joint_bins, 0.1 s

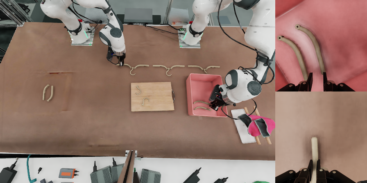R joints 61 20 -5 -136 3 157 144, 283 -106 23, 0 0 -100, -100 1 0, 12. L joints 15 34 -9 -107 10 142 121, 639 592 45, 0 -1 -100, -85 53 0, 25. Camera 839 27 932, -32 0 -95, -1 100 0

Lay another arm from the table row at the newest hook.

128 128 128 128 128 128 128 0 128 128 128 128 128 128 128 72
